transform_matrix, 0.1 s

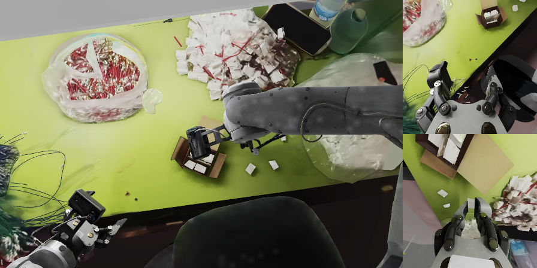R 365 -91 63, 0 -1 -100, 100 7 0, 14. L 244 235 100, 52 -56 -64, -74 -68 0, 82. Camera 187 32 1277, 15 -3 -99, -19 -98 0
right matrix: -0.072 0.997 0.003 0.365 0.997 0.072 -0.010 -0.091 -0.010 0.002 -1.000 0.063; gripper: 0.014
left matrix: 0.433 -0.737 0.519 0.244 -0.476 -0.675 -0.563 0.235 0.766 -0.003 -0.643 0.100; gripper: 0.082

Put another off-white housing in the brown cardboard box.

right matrix: 0.207 0.978 -0.001 0.339 0.978 -0.207 0.000 -0.029 0.000 -0.001 -1.000 0.071; gripper: 0.000
left matrix: 0.432 -0.738 0.519 0.244 -0.476 -0.675 -0.564 0.235 0.766 -0.004 -0.643 0.100
